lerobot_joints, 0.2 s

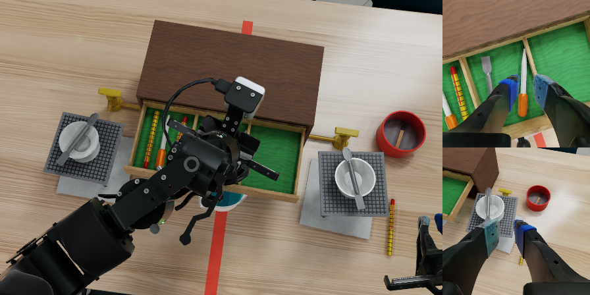R joints -52 32 42 121 49 27 -26, 224 -270 251, 83 23 -51, 26 -97 0, 13. L joints -25 -7 46 93 -14 28 75, 324 -13 155, 49 -17 -86, -33 -94 0, 14. Camera 66 -31 899, 31 5 -95, 16 -99 0
{"right_j1.pos": -52.4, "right_j2.pos": 31.7, "right_j3.pos": 42.4, "right_j4.pos": 121.4, "right_j5.pos": 49.1, "right_j6.pos": 27.3, "right_j7.pos": -25.6, "right_grip.pos": 14, "left_j1.pos": -25.5, "left_j2.pos": -7.1, "left_j3.pos": 46.1, "left_j4.pos": 92.8, "left_j5.pos": -14.3, "left_j6.pos": 27.7, "left_j7.pos": 75.0, "left_grip.pos": 15}

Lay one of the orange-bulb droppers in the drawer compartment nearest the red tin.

{"right_j1.pos": -52.5, "right_j2.pos": 31.8, "right_j3.pos": 42.4, "right_j4.pos": 121.4, "right_j5.pos": 49.1, "right_j6.pos": 27.2, "right_j7.pos": -25.5, "right_grip.pos": 14, "left_j1.pos": -22.4, "left_j2.pos": -7.1, "left_j3.pos": 46.8, "left_j4.pos": 88.4, "left_j5.pos": -15.0, "left_j6.pos": 26.3, "left_j7.pos": 69.0, "left_grip.pos": 14}
